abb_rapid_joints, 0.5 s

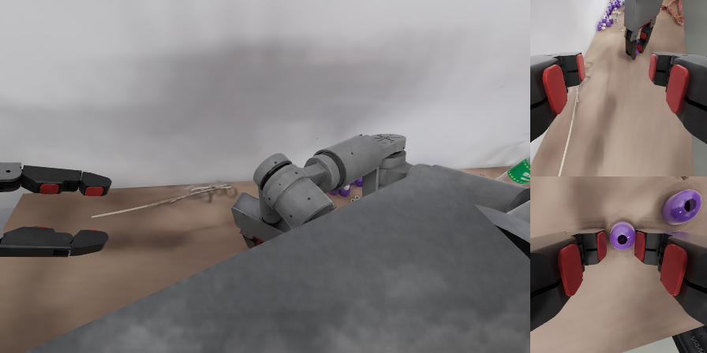R joints 146 -94 7 104 58 -106 -25, 318 -129 14, 0 -1 -100, -81 -59 1, 50. L joints -138 -54 117 -92 -102 96 57, 471 189 309, -13 -78 -61, -98 19 -4, 106. Torso joints 582. Base. Head -25 55. Camera 126 -28 778, 50 -22 -84, -42 -91 -1
T_ROB_R: MoveAbsJ [146.0,-94.1,7.5,104.1,58.2,-106.5,-25.1], vmax, fine, tool0;
T_ROB_R: g_MoveTo 49.9;
T_ROB_L: MoveAbsJ [-137.8,-54.1,116.8,-91.7,-101.7,96.0,56.6], vmax, fine, tool0;
T_ROB_L: g_MoveTo 106.0;
Set_torso [582.0];
Set_base [0.0,0.0,0.0];
Set_head [-25.0,55.0];

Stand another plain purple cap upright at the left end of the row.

T_ROB_R: MoveAbsJ [145.2,-94.9,9.7,103.9,57.3,-108.6,-26.2], vmax, fine, tool0;
T_ROB_R: g_MoveTo 106.0;
T_ROB_L: g_MoveTo 105.6;
Set_head [-24.9,54.8];
